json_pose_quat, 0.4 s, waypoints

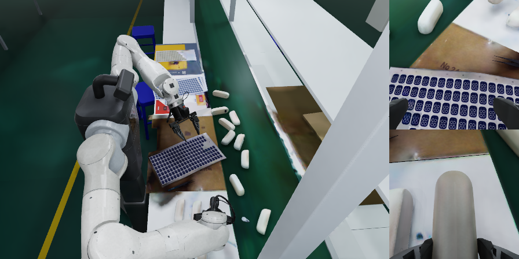R 351 -243 57, 11 60 -79, 98 -18 1, 34. L 286 126 138, 38 -60 -71, -85 -53 0, 73. Camera 245 -683 995, 5 70 -71, 100 -7 0
{"right": {"position": [0.351, -0.243, 0.057], "rotation": [0.204, -0.726, -0.609, -0.247], "gripper": 0.034}, "left": {"position": [0.286, 0.126, 0.138], "rotation": [0.184, 0.808, -0.447, 0.337], "gripper": 0.073}}

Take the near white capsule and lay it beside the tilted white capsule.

{"right": {"position": [0.351, -0.243, 0.033], "rotation": [0.203, -0.725, -0.610, -0.247], "gripper": 0.023}, "left": {"rotation": [0.184, 0.808, -0.448, 0.336], "gripper": 0.074}}
